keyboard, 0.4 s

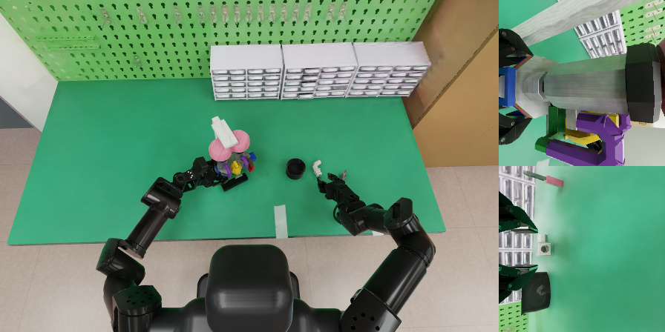R 317 1199 541, -27 57 78, -94 0 -33, 45. L -96 1117 548, 79 37 48, 49 9 -87, 68. Camera 1248, 0 89 45, 100 0 0

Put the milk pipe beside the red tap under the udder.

L> a10 r6 s7 z4
